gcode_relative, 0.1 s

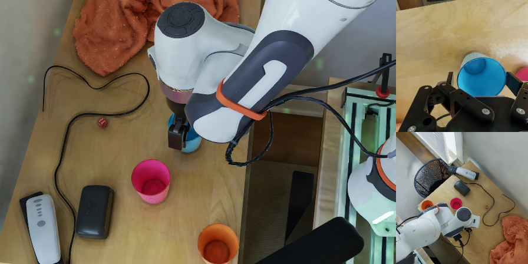R 412 -43 71, -1 0 -100, 8 100 0, 88. Camera 298 394 967, 9 -43 -90, -98 -21 0

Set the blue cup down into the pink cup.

G91 G1 X0.3 Y-0.2 Z-0.7 A0.1 B0.1 C0.2 S85.1
